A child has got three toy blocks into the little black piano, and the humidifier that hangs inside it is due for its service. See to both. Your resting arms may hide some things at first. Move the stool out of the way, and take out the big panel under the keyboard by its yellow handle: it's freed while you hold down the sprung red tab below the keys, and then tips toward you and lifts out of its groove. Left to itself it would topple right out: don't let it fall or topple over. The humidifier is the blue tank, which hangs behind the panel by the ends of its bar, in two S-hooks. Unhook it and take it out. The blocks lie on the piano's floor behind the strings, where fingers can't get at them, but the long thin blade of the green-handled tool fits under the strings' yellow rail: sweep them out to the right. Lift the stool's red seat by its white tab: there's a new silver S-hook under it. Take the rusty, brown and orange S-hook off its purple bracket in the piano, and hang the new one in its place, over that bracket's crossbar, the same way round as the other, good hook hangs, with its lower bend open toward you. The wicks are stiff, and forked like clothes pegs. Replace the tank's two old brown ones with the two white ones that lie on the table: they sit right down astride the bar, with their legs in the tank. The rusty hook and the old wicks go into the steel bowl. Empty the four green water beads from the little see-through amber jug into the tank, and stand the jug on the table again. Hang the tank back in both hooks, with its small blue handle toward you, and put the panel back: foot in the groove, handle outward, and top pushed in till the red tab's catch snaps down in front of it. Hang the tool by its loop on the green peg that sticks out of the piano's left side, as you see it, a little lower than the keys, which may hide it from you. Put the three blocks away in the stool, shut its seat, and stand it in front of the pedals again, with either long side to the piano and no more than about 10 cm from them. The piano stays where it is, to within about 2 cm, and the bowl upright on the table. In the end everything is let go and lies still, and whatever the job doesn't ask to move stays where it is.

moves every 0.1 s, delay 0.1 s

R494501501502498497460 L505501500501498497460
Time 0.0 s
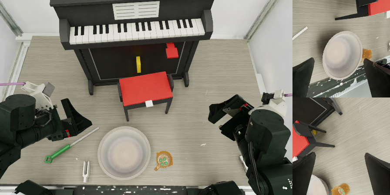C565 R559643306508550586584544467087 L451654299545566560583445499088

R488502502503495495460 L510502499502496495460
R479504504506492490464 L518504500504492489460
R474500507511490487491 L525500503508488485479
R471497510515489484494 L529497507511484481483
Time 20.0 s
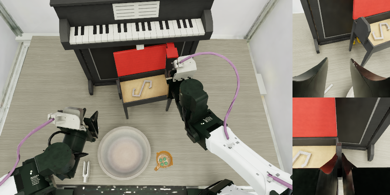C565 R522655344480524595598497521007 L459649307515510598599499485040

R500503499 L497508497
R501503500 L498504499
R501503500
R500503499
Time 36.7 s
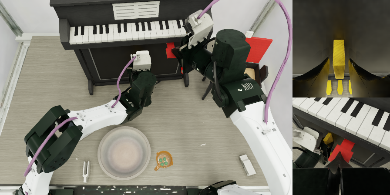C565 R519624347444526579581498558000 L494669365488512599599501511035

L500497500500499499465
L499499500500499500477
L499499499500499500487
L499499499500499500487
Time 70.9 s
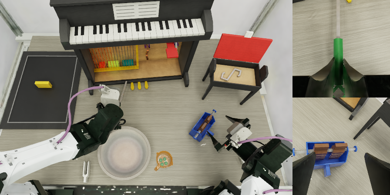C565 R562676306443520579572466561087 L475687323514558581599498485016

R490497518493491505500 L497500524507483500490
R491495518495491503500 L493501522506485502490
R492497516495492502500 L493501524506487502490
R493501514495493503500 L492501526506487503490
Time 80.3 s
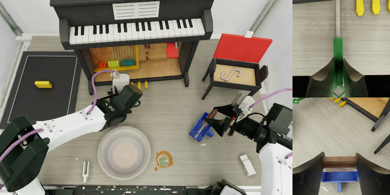C565 R555667312426526562564498577055 L477695335494570572600505503016

L499502499
L499502499
L499502499
L499502499
L499502499
L499502499
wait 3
L499501505500499500490
L499501509
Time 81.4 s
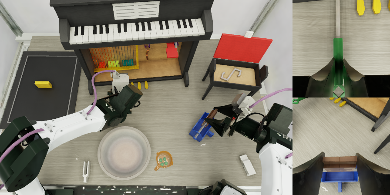C565 R555667312426526562564498577055 L477695335494570572600505503016

L499501515500497500490
L500501520501497499490
L503498523501496499490
L505496524502497498490
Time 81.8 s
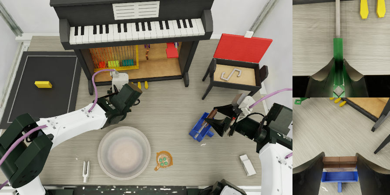C565 R555667312426526562564498577055 L476697338492570571600505506016

L507493526502497498490
L506493525502497498490
L511491523502497498490
L516490520502498498490
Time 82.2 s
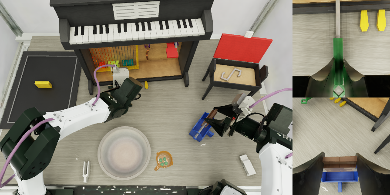C565 R555667312426526562564498577055 L477698344490570571600505509016

L527489515502499498490
L535488511
L540487508
L543486506
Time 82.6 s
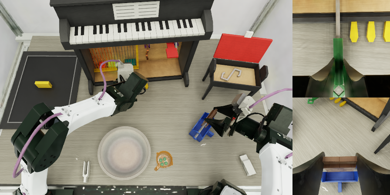C565 R555667312426526562564498577055 L483698348491570571599503510016

L541485505501499500490
L538485506501499501490
L535485506500501503490
L533485505499503506490
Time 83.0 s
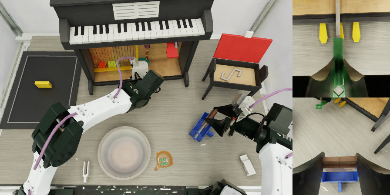C565 R555667312426526562564498577055 L497697350494570571600501508016

L532486504498504506490
L531488502499505506490
L526492499500504504490
L523495498501504503490
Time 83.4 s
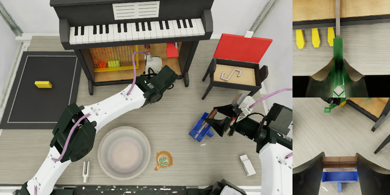C565 R555667312426526562564498577055 L508695353496571570600503504016

L523495498502504502490
L525494500503504500490
L525492501504503499490
L523491501504503499490
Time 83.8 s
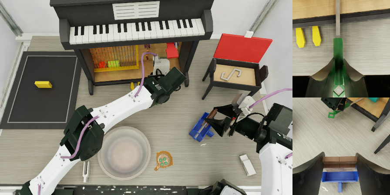C565 R555667312426526562564498577055 L515697353498571570600503501016

L516490501504502499490
L510489501503502500490
L506480502504501499490
L506472503505501497490
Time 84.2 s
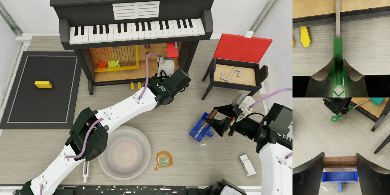C565 R555667312426526562564498577055 L519697352500571571600502499016

L507466504506501496490
L508461505507501495490
L508461505507501495490
L508461505507501495490
L508461505507501495490
L508461505507501495490
L505458495506502496490
L502457486505503497490
L497464475503504499490
L492479468500504503490
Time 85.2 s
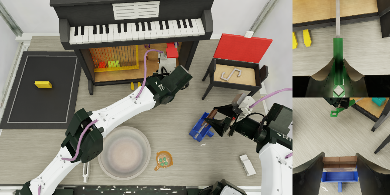C565 R555667312426526562564498577055 L520687351504567574600498496016

L489494466498504505490
L487502466497503507490
L479506466497503507490
L473503468498502506490
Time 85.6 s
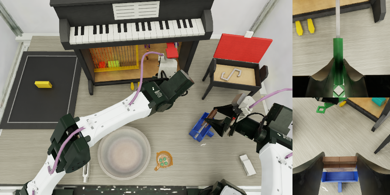C565 R555667312426526562564498577055 L519680341508568573600499491016

L462504476499499504490
L457504486501497501490
L464507495502497500490
L462511497502496500490
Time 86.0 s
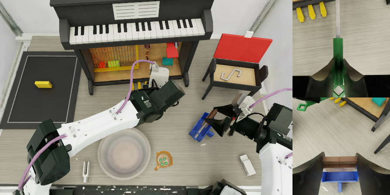C565 R555667312426526562564498577055 L509678331507569572599502489016

L459513501502495499490
L460516501501495500490
L458513500501495500490
L460511500502496499490
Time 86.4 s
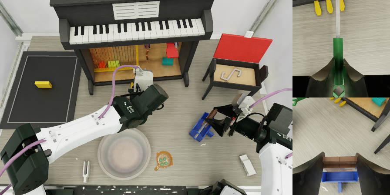C565 R555667312426526562564498577055 L497679329505568573600501492016

L463513498501497500490
L459515497500497500490
L459514497500497499490
L463517496
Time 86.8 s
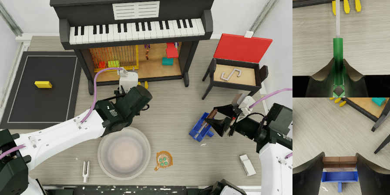C565 R555667312426526562564498577055 L486679329504566575600499496016

L462517494499498500490
L463516494499498499490
L466519493
L462519493498498499490
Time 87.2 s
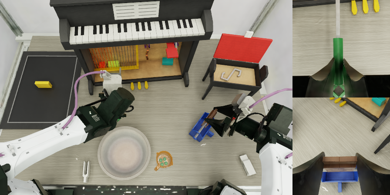C565 R555667312426526562564498577055 L473680327501564577600498500016

L462518493
L466520492497499499490
L464519492
L464519492498500499490
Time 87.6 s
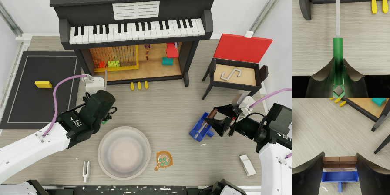C565 R555667312426526562564498577055 L461680326499563578600497504016

L470521492497500500490
L478524496495500501490
L489525503494501501490
L494532507492500503490
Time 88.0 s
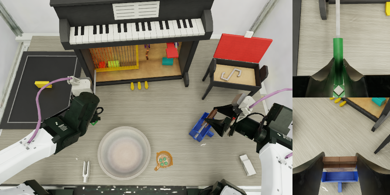C565 R555667312426526562564498577055 L452681325498562579600495507016

L496537509490499504490
L500540509489500505490
L502534511490500503490
L503524512493500502490
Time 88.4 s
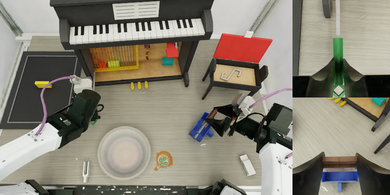C565 R555667312426526562564498577055 L450688327494566575600500509016

L503517510495500500490
L503518507495500501490
L502520506495500501490
L502522507494500501490
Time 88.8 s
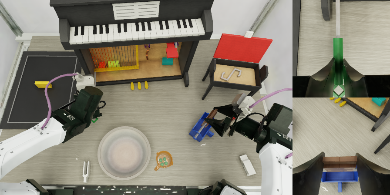C565 R555667312426526562564498577055 L450689330492567573600501510016

L501523508494499502490
L500522508494499501490
L501519505494500501490
L500517503495500501490
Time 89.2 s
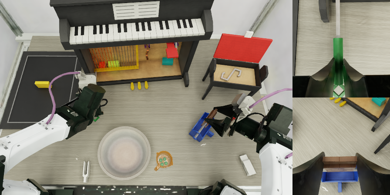C565 R555667312426526562564498577055 L451691332491569572599502510016

L500516501495500500490
L500517500495500500490
L500517500495500501490
L500517499495500501490
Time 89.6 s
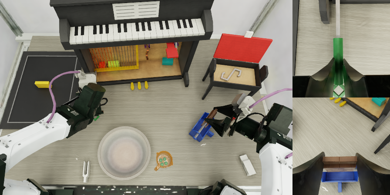C565 R555667312426526562564498577055 L451691333491569572599502511016

L500515499495500500490
L500509499497500500490
L501503500
hold
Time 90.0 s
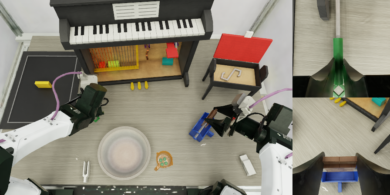C565 R555667312426526562564498577055 L450695332490572569599504510016

hold
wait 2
L500503499
L500505499499500500490
L500507499498500501490
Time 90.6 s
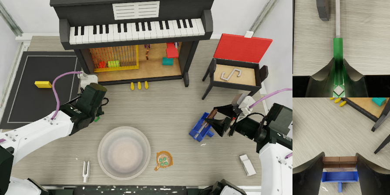C565 R555667312426526562564498577055 L450695333490572569599504510016

L500508499
L500506500
L500503500
L500502505
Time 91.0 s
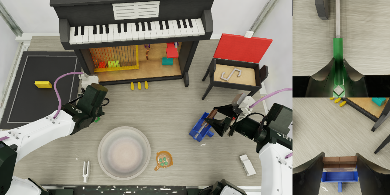C565 R555667312426526562564498577055 L451697333490572568599505510016

L501502511500498500490
L501502516
L499502518500497500490
L498502517500497500490
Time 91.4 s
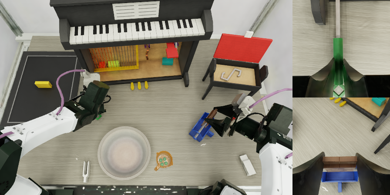C565 R555667312426526562564498577055 L452697336489572568599504511016

L498501518500497500490
L498501517500497500490
L498500518500497500490
L505499513499498500490
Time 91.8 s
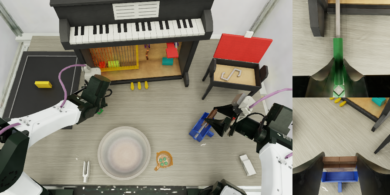C565 R555667312426526562564498577055 L452697342488572569599504514016

L513498509499500499490
L523497504497502499490
L529497501496502500490
L536495500496503500490
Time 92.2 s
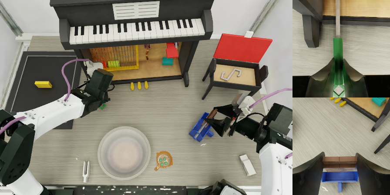C565 R555667312426526562564498577055 L456696347488572569599503515016

L538495499496503500490
L535496498496500500490
L533497498496498501490
L532499498496496502490
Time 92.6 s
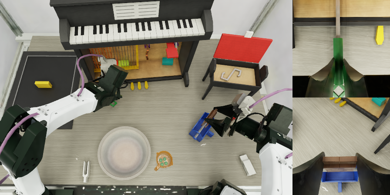C565 R555667312426526562564498577055 L469695349492574567599501511016

L531500498497495504490
L528501497497494505490
L525501497497493506490
L522501496497494506490
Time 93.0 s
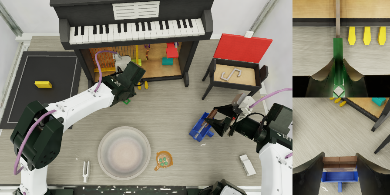C565 R555667312426526562564498577055 L482694351493575565599500511016

L519501496498495506490
L517503495499497505490
L519503495500500503490
L524503495
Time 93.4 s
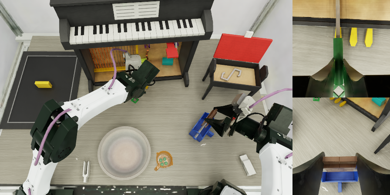C565 R555667312426526562564498577055 L490694352488576564599503516016

L524503494501503501490
L520504495500502501490
L515504496500502501490
L508503497
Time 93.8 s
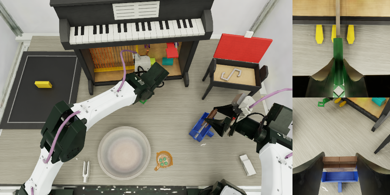C565 R555667312426526562564498577055 L498694352492575566599501512016

L502503496
L500495496501500501490
L500487498502500500490
L501482498503500499490
L502477499504500498490
L502477499504500498490
L502478499504500498490
L502478499504500498490
L502478499504500498490
L499474490504501498490
L497471481503502499490
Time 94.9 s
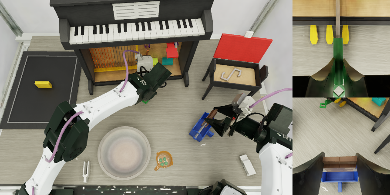C565 R555667312426526562564498577055 L500694352493574566599500511016

L493469471502503499490
L490471465502504500490
L487476463501504501490
L486481463500504502490
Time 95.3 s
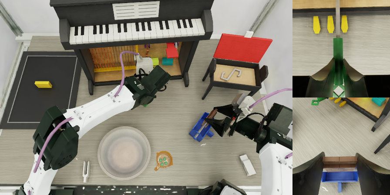C565 R555667312426526562564498577055 L500687344496574567600499507016

L482480464500502500490
L477480463499501499490
L479484472
R498494499499500499490 L474481478499496494490
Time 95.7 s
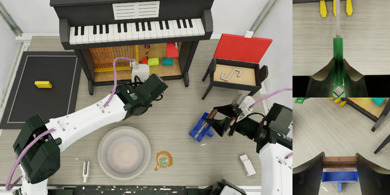C565 R555667312426526562564498577055 L496681334499574567600498504016

R496489499 L468482480498492491490
R495486499 L462487477496491491490
R489487497497501496490 L460481479497489488490
R481491495495502494490 L458479481497488487490
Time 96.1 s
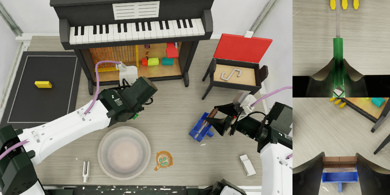C565 R555664312426526562564499577055 L489675328502574567599490508016

R476494494493503492490 L455482479496487487490
R472496495491505490490 L455484477495488487490
R471500496488508489490 L455486476494488487490
R469502497487509489490 L456488475493488487490
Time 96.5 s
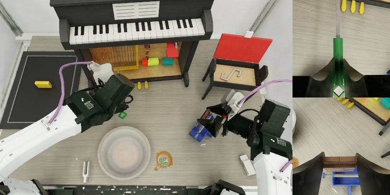C565 R545661309426534558562499579055 L477665324505573568595475520016

R470501498487512487490 L456490477492488487490
R471497501488514486490 L456491479492488487490
R474494503490515486490 L458495481492489488490
R475496503489516486490 L459496484491489488490
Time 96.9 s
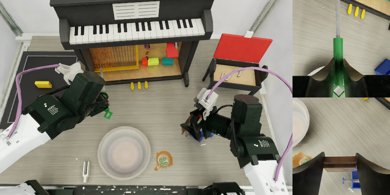C565 R531662305430550551561503580055 L465657321508573568586460532016

R475501503488517485490 L460496487491490487490
R476504503488516486490 L464499490491491488490
R474505501489516486490 L465499494492491488490
R474505501491516486490 L467500497492491487490
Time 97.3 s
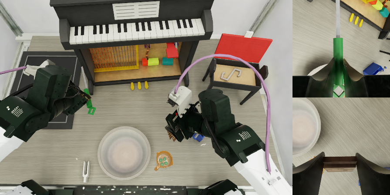C565 R519663302440566545564505577055 L452650320510573568575450543016

R474503501492515486490 L470501499492492487490
R471504499492513486490 L471498506492492486490
R471505499492514486490 L473494510493492485490
R471506498493513487490 L476491514495493485490
